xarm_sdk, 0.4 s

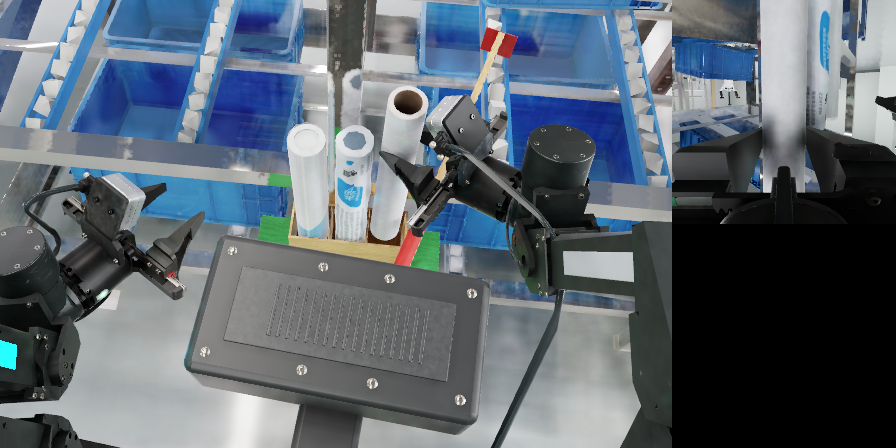R 412 -23 110, 45 86 -25, -89 46 0, 39. L 299 216 89, 86 -44 -25, 46 89 -1, 55. Camera 6 -24 767, 41 8 -91, 19 -98 0
right.set_servo_cartesian([411.5, -23.4, 109.5, 179.4, 75.4, -118.1])
right.set_gripper_position(390)
left.set_servo_cartesian([298.8, 215.6, 89.1, -177.9, 75.7, 154.9])
left.set_gripper_position(542)

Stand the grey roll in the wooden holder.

right.set_servo_cartesian([412.4, -24.3, 95.5, 179.8, 74.8, -117.9])
right.set_gripper_position(0)
left.set_servo_cartesian([298.7, 215.5, 89.1, -177.9, 75.7, 154.9])
left.set_gripper_position(547)
